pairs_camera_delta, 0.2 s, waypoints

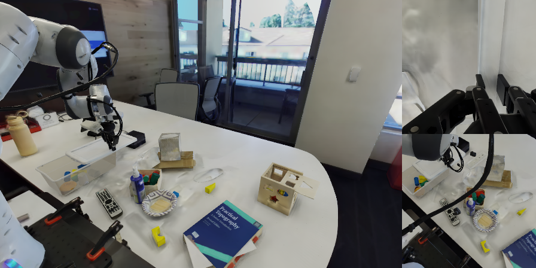R -488 77 1074, 1 90 44, -84 -23 49, 21. Camera 669, 0 -90 -43

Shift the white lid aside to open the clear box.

position x=+0 y=+0 z=-1 rotation rx=+0.1 ry=+0.0 rz=+0.1 grip=+21
